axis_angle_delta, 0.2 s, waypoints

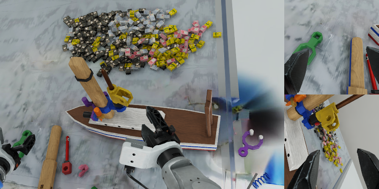R 293 -49 177, 83 54 -15, 39 -35 85, 47. L 267 319 82, 81 18 -56, 29 -95 11, 73. Camera 0 -198 717, 53 25 -81, 14 -97 -21

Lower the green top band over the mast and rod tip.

right position: -0.2 -0.1 0.0; rotation: 0.90 0.39 -0.19 0.2; gripper: 4.8
left position: -1.3 2.4 -2.7; rotation: 0.08 0.65 0.76 10.1; gripper: 7.4
